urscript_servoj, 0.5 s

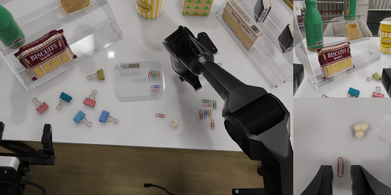R joints 30 128 -102 -14 63 101, 408 -92 31, 13 -17 -98, -87 -50 -3, 18. L joints -3 3 0 -1 7 0, 180 289 178, 100 -1 -3, -1 -100 -6, 90. Camera 7 6 850, 36 1 -93, 4 -100 0
servoj([0.5315, 2.2356, -1.7776, -0.2499, 1.0962, 1.7681]) # right
rq_move(205) # right
servoj([-0.0522, 0.0475, 0.0006, -0.0164, 0.1233, 0.0054]) # left
rq_move(0) # left

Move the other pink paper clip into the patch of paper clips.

servoj([0.5183, 2.2770, -1.7669, -0.2505, 1.0473, 1.7567]) # right
rq_move(202) # right
